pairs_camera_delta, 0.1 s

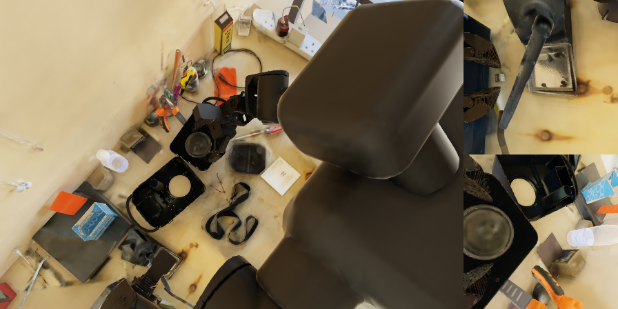R -117 -22 1062, -63 43 65, -28 -90 33, 95. L -244 403 981, -8 31 95, 79 59 -13, 32. Camera 1063, 0 -20 -98

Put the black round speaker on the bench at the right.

R: position x=-2 y=+1 z=+3 rotation rx=+0.0 ry=+0.0 rz=-0.1 | L: position x=-1 y=+2 z=+4 rotation rx=+0.0 ry=+0.0 rz=-0.1 grip=-1
